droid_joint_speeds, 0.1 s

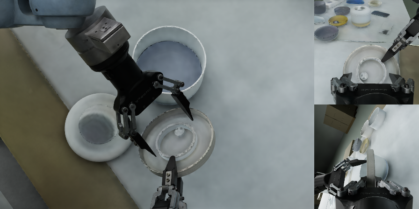R joints -102 44 27 125 89 -16 -5, 319 -106 167, 65 67 -35, 4 -50 -87, 17. L joints 41 -55 10 -112 -6 38 51, 349 -66 156, 8 -76 -64, -100 -9 -1, 87. Camera 197 -210 958, 20 24 -95, 77 -63 0

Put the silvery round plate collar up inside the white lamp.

[0.00, -0.01, 0.00, 0.00, 0.00, 0.01, 0.01, 1.00, -0.01, 0.00, 0.01, 0.01, 0.00, -0.01, 0.03, 0.47]
